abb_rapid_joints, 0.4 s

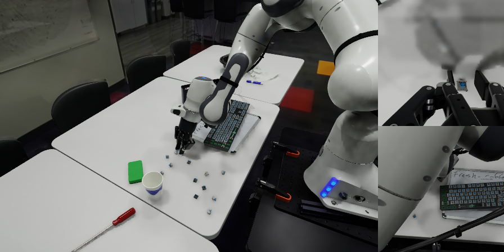R joints -45 58 28 -119 -41 174 -50, 557 -21 16, 17 29 -94, -87 50 0, 34. Camera 154 567 689, 41 -68 -60, -87 -50 -2
MoveAbsJ [-45.0,58.3,28.2,-119.2,-40.7,173.6,-50.3], vmax, fine, tool0;
g_MoveTo 34.1;

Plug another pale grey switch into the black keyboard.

MoveAbsJ [-45.9,58.7,29.0,-119.1,-40.7,173.0,-50.7], vmax, fine, tool0;
g_MoveTo 6.1;
